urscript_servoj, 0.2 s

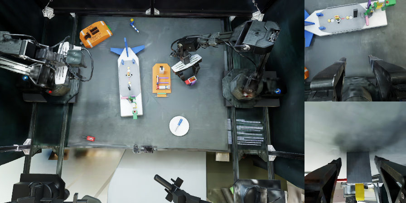R joints -27 20 27 20 71 24, 51 -205 22, -48 -27 -83, 49 -87 0, 57. L joints -8 -47 39 4 71 -7, -7 263 258, 0 -47 -88, -100 1 -1, 39. Camera -248 -16 963, 18 0 -98, 3 -100 0
servoj([-0.4675, 0.3540, 0.4796, 0.3430, 1.2348, 0.4179]) # right
rq_move(27) # right
servoj([-0.1351, -0.8254, 0.6720, 0.0744, 1.2406, -0.1283]) # left
rq_move(102) # left

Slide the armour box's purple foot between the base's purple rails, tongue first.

servoj([-0.4670, 0.3563, 0.4846, 0.3434, 1.2346, 0.4164]) # right
rq_move(26) # right
rq_move(100) # left
